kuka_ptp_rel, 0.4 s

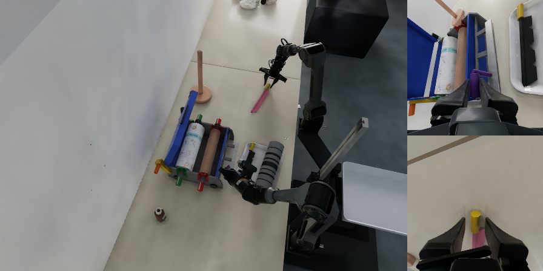R joints -58 117 -68 19 53 35, 229 -552 23, 14 21 -97, -96 28 -8, 33. L joints -16 94 -39 76 -29 3, 344 102 125, 51 -62 -60, -77 0 -64, 16. Camera 316 639 1234, 13 -52 -84, -97 -25 0

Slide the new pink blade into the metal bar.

R: PTP_REL {A1 0.14, A2 0.23, A3 -0.50, A4 -0.54, A5 0.30, A6 0.69}
R: GRIP(0.0)
L: GRIP(9.3)
